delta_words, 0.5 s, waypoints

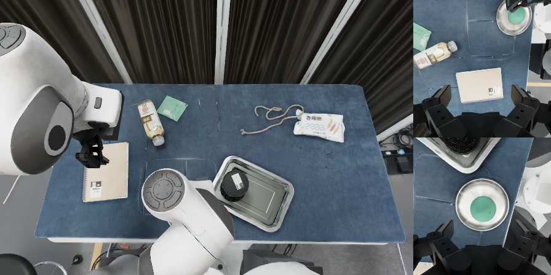R -77 723 72, -1 100 1, 18 1 -98, 85. L -241 541 204, 0 100 0, -2 0 -100, 85. Camera 857, -1 93 37, 100 1 0

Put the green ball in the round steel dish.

R left 1 up 1 tipaway 0 open 1
